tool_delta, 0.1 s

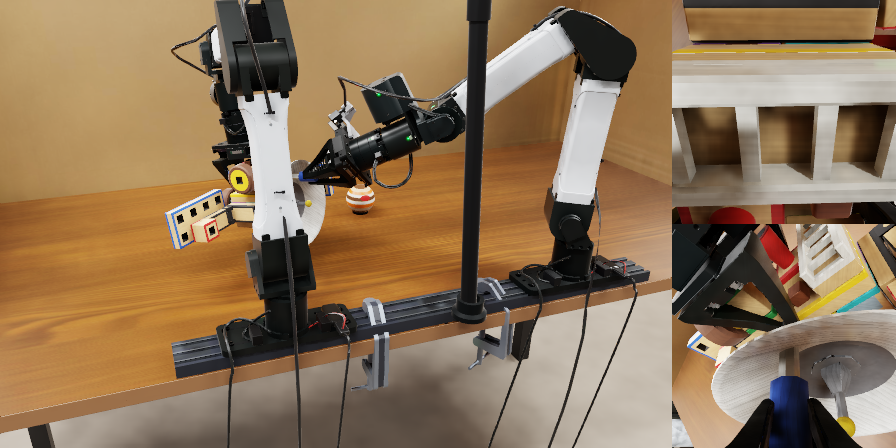R -44 338 979, -88 45 17, 46 69 56, 17. L -153 374 1018, 17 98 -11, 85 -20 -48, 63. Camera 517, 0 40 92, 100 1 0

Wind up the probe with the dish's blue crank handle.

R448496513499490499483 L504507494497505498460
